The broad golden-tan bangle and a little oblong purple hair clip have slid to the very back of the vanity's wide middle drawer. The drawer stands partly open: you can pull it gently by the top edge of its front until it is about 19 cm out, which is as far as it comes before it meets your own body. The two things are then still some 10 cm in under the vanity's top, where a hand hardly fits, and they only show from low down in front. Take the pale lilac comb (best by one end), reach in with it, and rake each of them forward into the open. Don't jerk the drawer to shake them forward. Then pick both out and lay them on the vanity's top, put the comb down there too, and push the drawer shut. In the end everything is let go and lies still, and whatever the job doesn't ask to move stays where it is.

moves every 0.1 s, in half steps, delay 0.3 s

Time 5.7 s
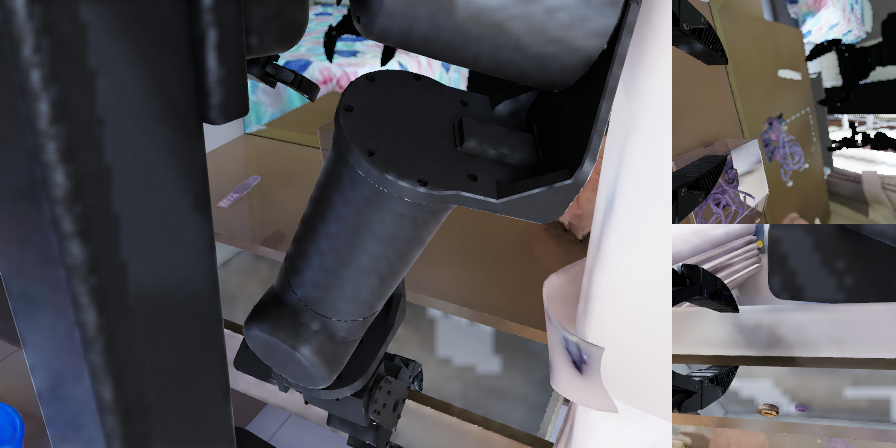C527 R519637384532575558536434566063e515508326 L483583535557558559571502430105e393536436

R482506470
R485506476
R488506481
R489506483
R489506483
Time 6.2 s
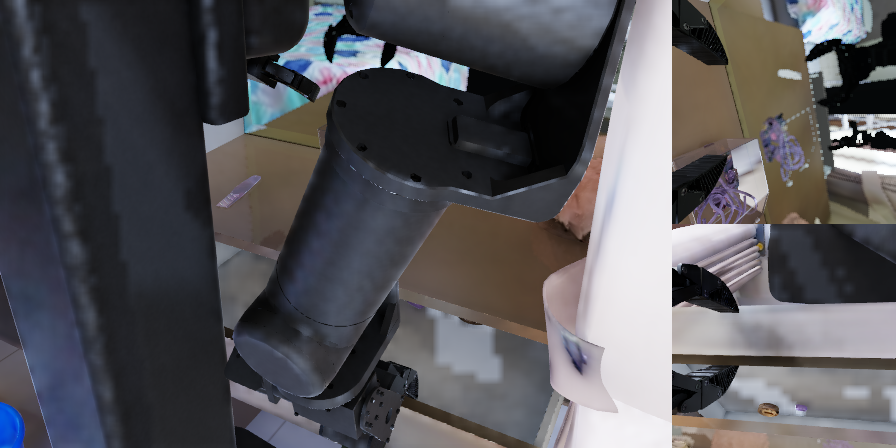C527 R518636381532575558536434566063e515507325 L483583535557558559571502430105e393536435

R489506483
R489506483
R489506483
R489506483
R490506484
R490506484
R489506483
R489506483
R489506483
R489506483 L483514480500494500484
R490506484 L464526460501486499484
R489506483 L457540444499484499486e462454448
R489506483 L456542442499484499477e454452464
R490506484 L456540442500486500483
